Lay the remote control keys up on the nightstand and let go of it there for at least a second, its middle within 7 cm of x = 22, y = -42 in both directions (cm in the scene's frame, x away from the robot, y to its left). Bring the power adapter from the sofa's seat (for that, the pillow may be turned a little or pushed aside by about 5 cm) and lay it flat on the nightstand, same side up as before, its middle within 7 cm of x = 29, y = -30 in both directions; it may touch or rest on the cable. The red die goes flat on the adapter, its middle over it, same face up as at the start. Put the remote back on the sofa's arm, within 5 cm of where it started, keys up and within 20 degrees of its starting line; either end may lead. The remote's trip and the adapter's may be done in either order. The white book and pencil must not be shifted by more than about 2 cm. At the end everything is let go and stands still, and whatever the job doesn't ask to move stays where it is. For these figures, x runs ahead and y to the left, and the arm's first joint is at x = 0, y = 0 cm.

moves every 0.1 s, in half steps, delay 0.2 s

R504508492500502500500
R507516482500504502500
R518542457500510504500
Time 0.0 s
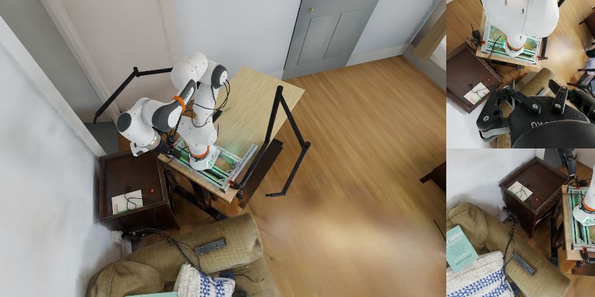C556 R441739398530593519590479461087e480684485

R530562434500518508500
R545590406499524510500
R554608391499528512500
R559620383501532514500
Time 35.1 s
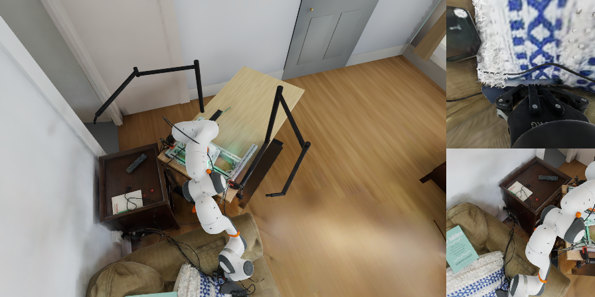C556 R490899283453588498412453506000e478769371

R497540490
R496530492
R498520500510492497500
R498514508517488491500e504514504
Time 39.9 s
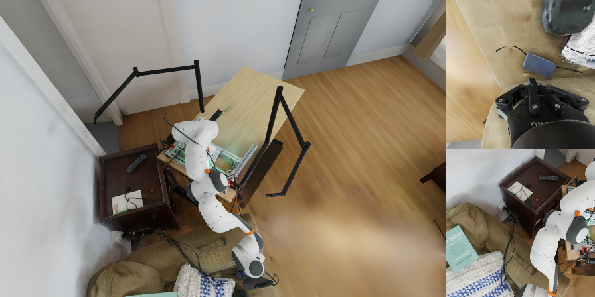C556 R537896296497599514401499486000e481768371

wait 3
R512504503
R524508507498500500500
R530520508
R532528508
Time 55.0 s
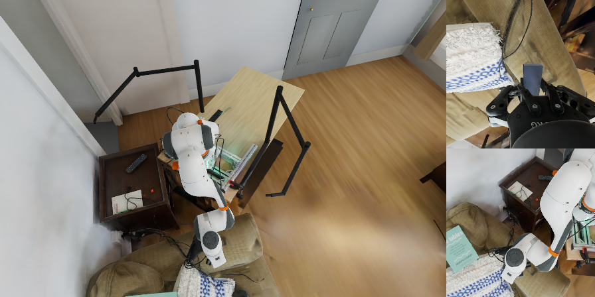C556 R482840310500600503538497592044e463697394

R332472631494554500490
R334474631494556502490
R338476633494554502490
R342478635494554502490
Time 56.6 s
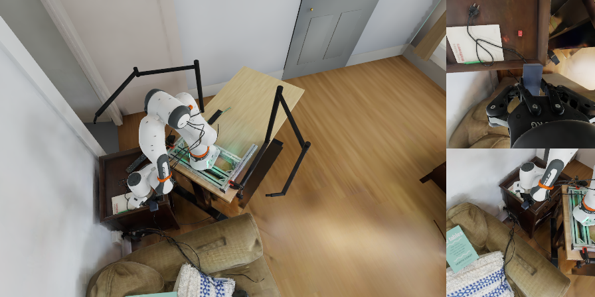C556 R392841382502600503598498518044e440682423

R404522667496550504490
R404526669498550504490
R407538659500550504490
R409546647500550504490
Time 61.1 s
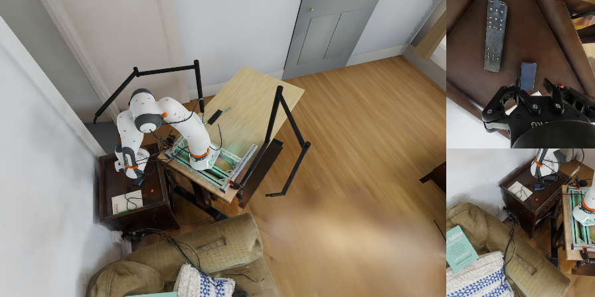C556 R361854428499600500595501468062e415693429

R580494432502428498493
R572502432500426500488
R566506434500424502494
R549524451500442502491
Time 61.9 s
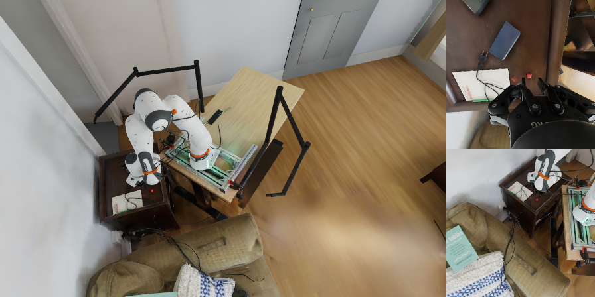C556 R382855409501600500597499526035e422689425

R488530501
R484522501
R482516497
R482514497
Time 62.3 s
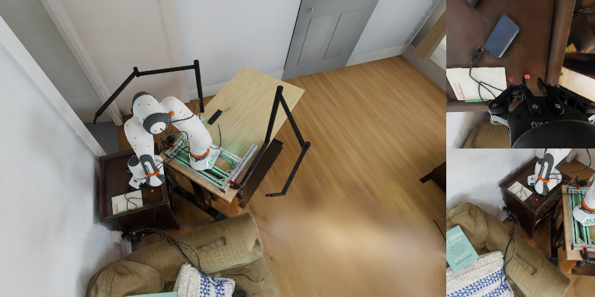C556 R383858410501600500596499528034e420691424

R482514495
R486514497
R490512499
R494508500
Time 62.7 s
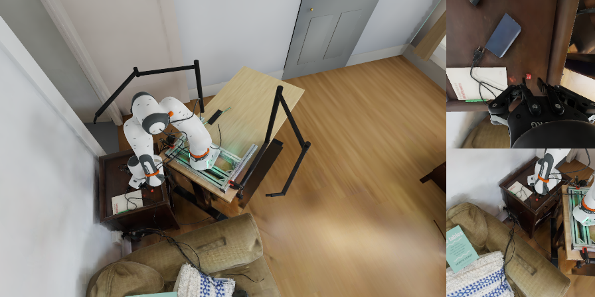C556 R381859409500600500596500529034e419692424

R498504498
hold
R502496498
R502496500
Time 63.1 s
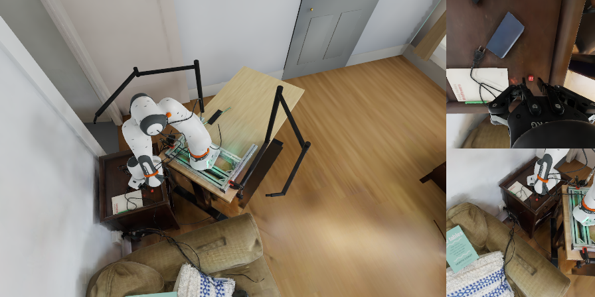C556 R380860409500600500596500529034e417693424

R502496502
R502496502
R502496502
R502496502
R502496502
R502496502
R502496502
R502496502
R502496502
R502496502
R502496502
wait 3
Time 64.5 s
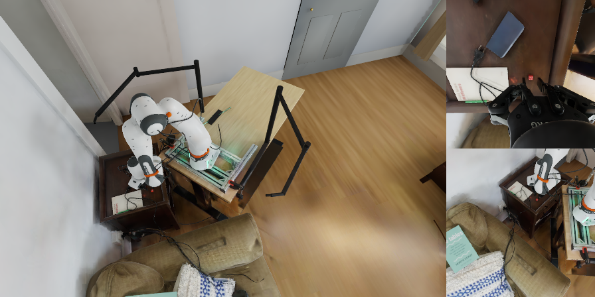C556 R381860409500600500596500529034e417693424

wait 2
R500508498502506500500
R502514498502514500500
R502524496502518500500
R504534494502520500500
R504542494500516500500
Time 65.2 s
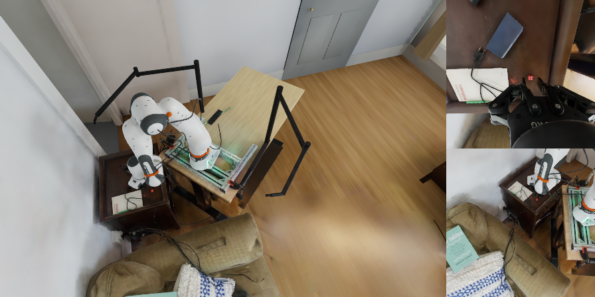C556 R381860409500600500597500526034e417693424

R503548490500510500500
R499548488500508500500
R495546488500506500500
R493536488500506500500
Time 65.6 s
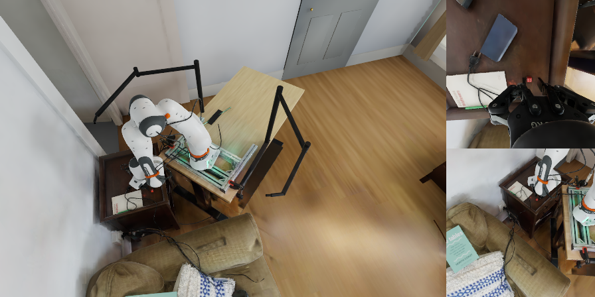C556 R382863410500600501598500522034e415696423

R493528488
R495522488
R495518488
R495518488498506500493
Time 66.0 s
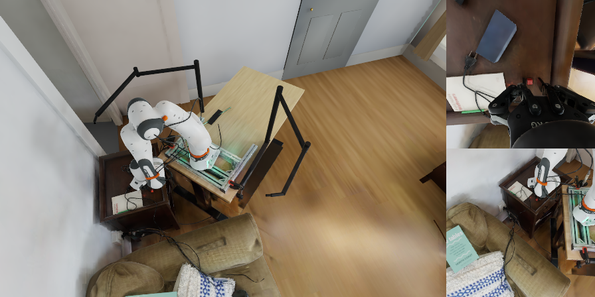C556 R382866410500600501598500521034e413698421

R497516490498504500493
R498512494498502498495
R498508498
hold
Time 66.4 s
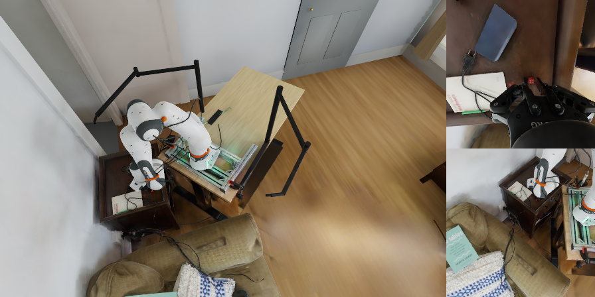C556 R382867409500600500598500520027e411699421

hold
R500496500
R502496500
R502496500
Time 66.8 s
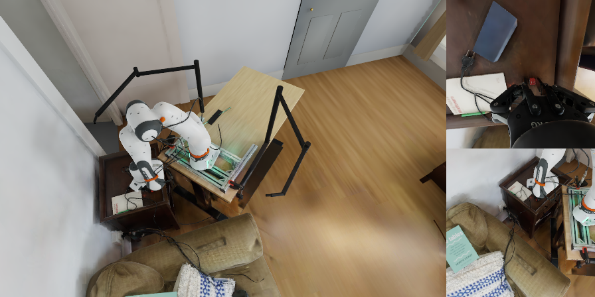C556 R381868409500600500598500519027e410700421

R502496502
R502496502500498500494
R502496502500500500494
R502496502500500500495
R502496502
R502496502
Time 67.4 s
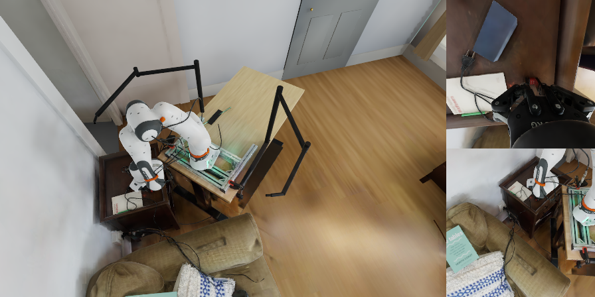C556 R381868408500600500598500519021e410700421

R502496502
R502496502
R502496502
R504496502
R502498500
R502498500500498500495
R502500500500498500495
hold
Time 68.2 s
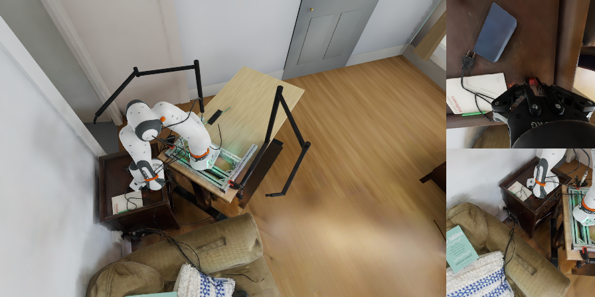C556 R381868409500600500598500519019e410700421

hold
hold
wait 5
R498500500500500500485
R498500500500500500485
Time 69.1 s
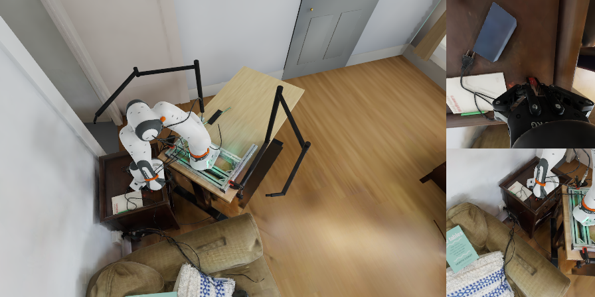C556 R381868409500600500598500519015e411700421

R498500500500500500488
R498500500500500500488
R498500500500500500488
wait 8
R498490500
R500478500
R500448500
R504420502
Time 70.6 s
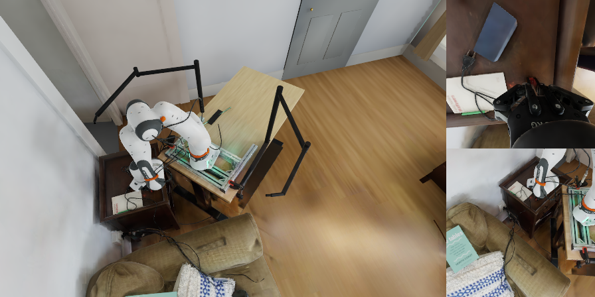C556 R381867408500600500598500519013e412698422

R501410512502506498490
R497410518502512498490
R482434533502534498490
R469458546502552498490
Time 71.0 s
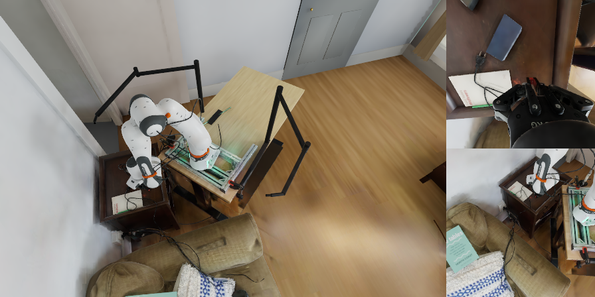C556 R378857409499600499598501518013e418693424

R455480558502566498490
R444494561502574496490
R435502558500576496490
R429506556500578496490
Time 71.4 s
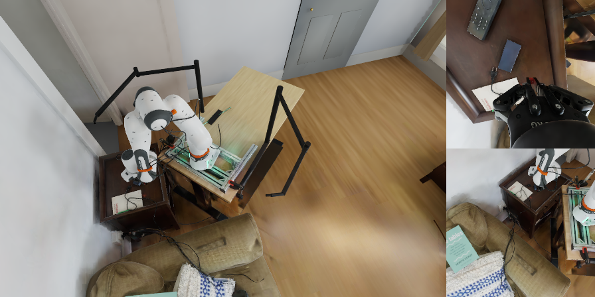C556 R371851418499600500600501491013e423688428

R431512550500572498490
R437518547500568496490
R454530531500550496490
R469542520502534496490
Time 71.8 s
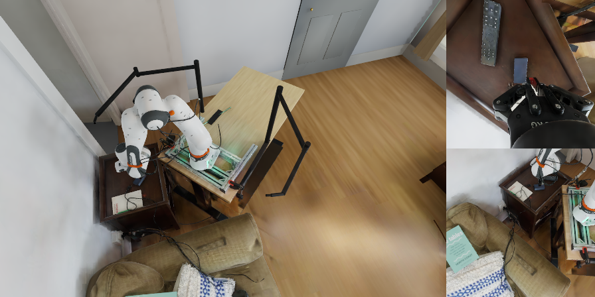C556 R361850427499600499590501457013e420689429

R481552509502522496490
R492560502502514496490
R494556496500510498490
R494548494500508500490
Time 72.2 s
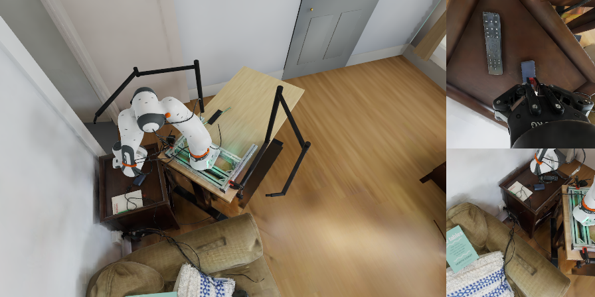C556 R357854430500600500585500447013e416692429

R492540496
R492536498
R492528498
R492522500
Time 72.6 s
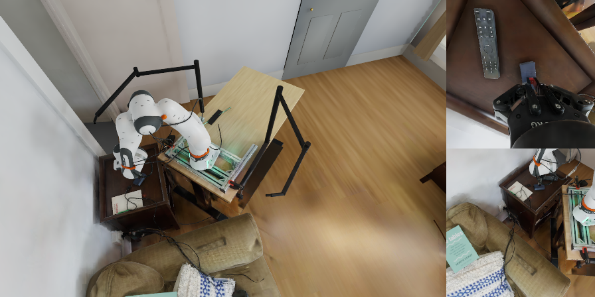C556 R358858430501600499583499445013e412695428

R492518500
R494516498
R494516498
R496514498
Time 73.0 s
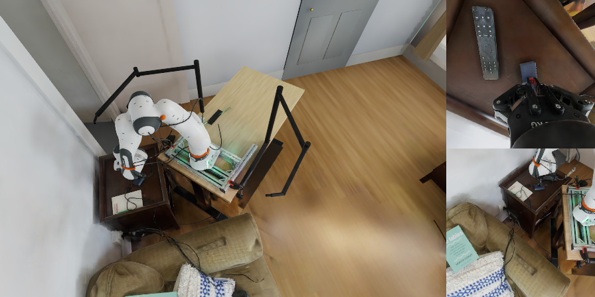C556 R357859430501600499583499445013e411697428

R496510500
R498506502
R498504502
hold
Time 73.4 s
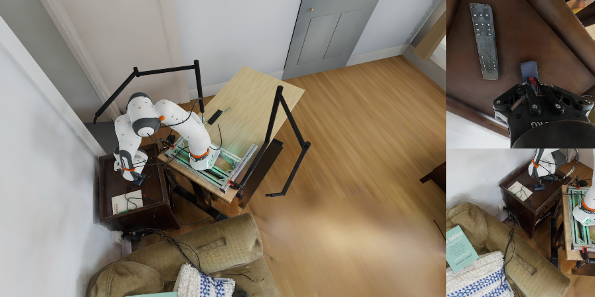C556 R357861429500600500583500444013e410698427

hold
R500504502502500498526
R500504502502500498526
R502504502502500498525
